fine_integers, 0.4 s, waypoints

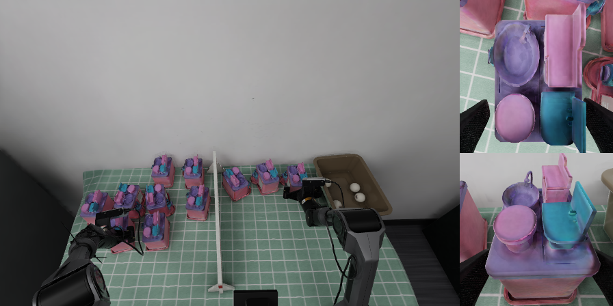R 490 -283 53, 89 -1 -46, -1 -100 0, 99. L 279 423 69, 36 9 -93, 22 -98 -1, 99. Camera -66 22 919, 66 -2 -75, -3 -100 -1
49014,-28343,5317,26811,-171,16339,9929,27940,42272,6935,-30157,-3276,-5846,9933

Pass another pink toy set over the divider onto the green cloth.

47798,-28341,6485,26819,-165,16325,9952,27966,42244,6955,-30129,-3129,-5938,6010
